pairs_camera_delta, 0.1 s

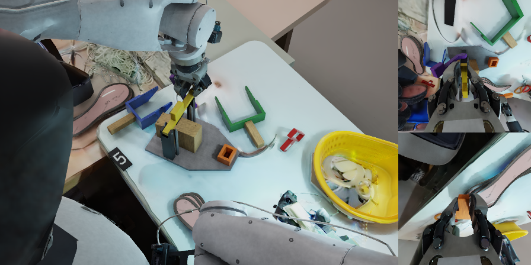R 34 271 865, -1 46 89, 7 -88 46, 24. L -16 -96 1017, 6 45 89, 88 39 -26, 14. Camera 986, 0 -54 -84

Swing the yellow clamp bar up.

R: position x=-21 y=-46 z=+9 rotation rx=+7.3 ry=-5.6 rz=-10.0 grip=-24 | L: position x=-2 y=-8 z=-19 rotation rx=+1.3 ry=+0.5 rz=-0.3 grip=-5
